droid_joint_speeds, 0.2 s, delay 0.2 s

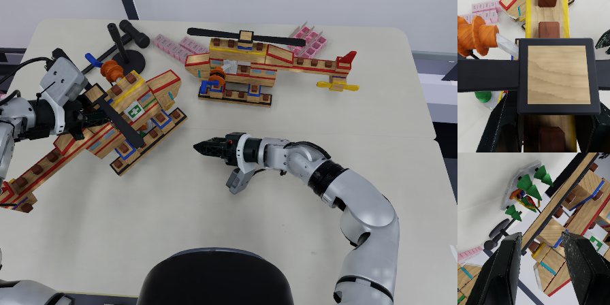R joints -73 -37 73 26 -68 -25 -21, 350 52 109, 27 89 -37, -56 46 70, 33. L joints -95 86 -78 20 -69 33 -53, 365 217 223, 54 -56 -63, -73 -69 -1, 31. Camera 63 -5 700, 42 1 -91, 1 -100 0

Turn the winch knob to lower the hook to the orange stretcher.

[0.00, 0.00, 0.00, 0.00, 0.00, 0.00, 0.00, 0.58, -0.01, 0.01, -0.02, 0.00, -0.01, 0.00, 0.00, 1.00]
